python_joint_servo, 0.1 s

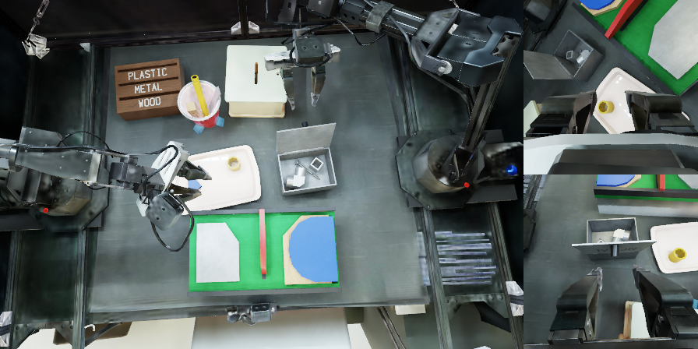R joints -41 24 -9 35 109 -133, 136 -122 171, -75 -5 -66, -7 100 0, 37. L joints -8 -21 42 7 27 37, -33 104 170, -5 -66 -75, -65 59 -47, 34. Camera -168 -18 852, 21 -1 -98, -6 -100 -1
right.servo_j([-0.716, 0.420, -0.159, 0.618, 1.897, -2.318])
right.gripper.move(0.037)
left.servo_j([-0.133, -0.362, 0.741, 0.120, 0.474, 0.644])
left.gripper.move(0.034)

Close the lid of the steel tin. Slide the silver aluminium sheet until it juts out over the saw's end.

right.servo_j([-0.704, 0.411, -0.139, 0.630, 1.901, -2.329])
right.gripper.move(0.038)
left.servo_j([-0.246, -0.133, 0.441, 0.081, 0.820, 0.802])
